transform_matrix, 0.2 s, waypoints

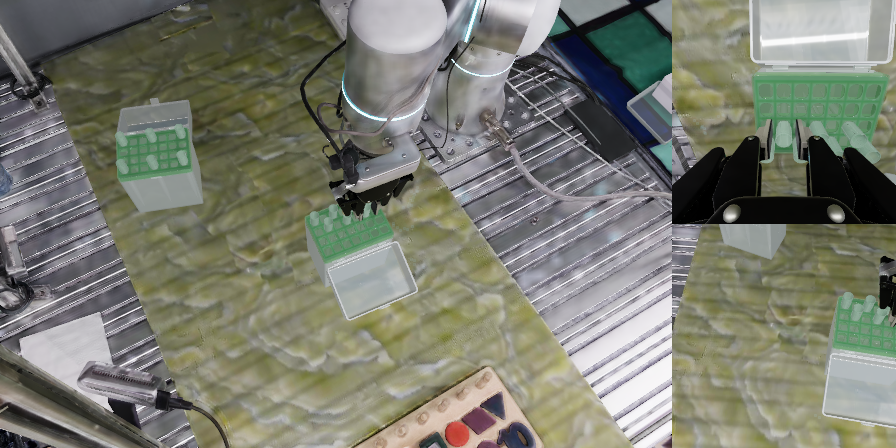R 342 179 153, 0 0 -100, 100 -8 0, 22. Camera 615 528 1008, -23 -37 -90, -88 48 2
matrix: 0.082 0.997 -0.003 0.342 0.997 -0.082 -0.002 0.179 -0.002 -0.003 -1.000 0.153; gripper: 0.022

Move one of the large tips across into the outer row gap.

matrix: 0.083 0.997 -0.003 0.342 0.997 -0.083 -0.002 0.179 -0.002 -0.003 -1.000 0.153; gripper: 0.000
